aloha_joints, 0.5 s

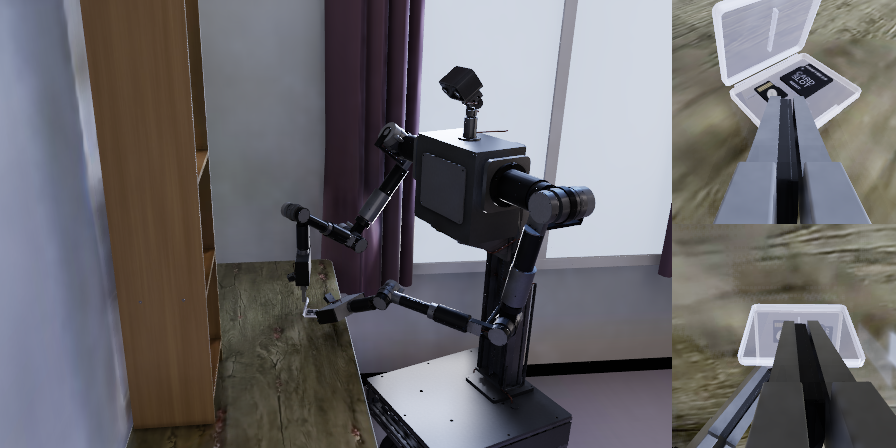R joints 128 -88 -104 -86 12 123 43, 526 -226 58, 1 1 -100, -44 -90 -2, 0. L joints -92 -102 148 -84 -10 32 17, 497 -184 18, 35 -83 -44, -92 -39 0, 0. Torso joints 510. Base. Head -7 39. Camera 1243 1507 1006, -41 -85 -34, -90 43 0
[-1.598, -1.780, 2.579, -1.472, -0.177, 0.566, 0.297, 0.00, 2.242, -1.544, -1.811, -1.506, 0.218, 2.140, 0.748, 0.00, 0.510, 0.000, 0.000, 0.000, -0.119, 0.678]

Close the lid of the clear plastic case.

[-1.598, -1.780, 2.579, -1.472, -0.174, 0.565, 0.297, 0.01, 2.215, -1.548, -1.821, -1.506, 0.213, 2.126, 0.756, 0.00, 0.510, 0.000, 0.000, -0.001, -0.119, 0.676]
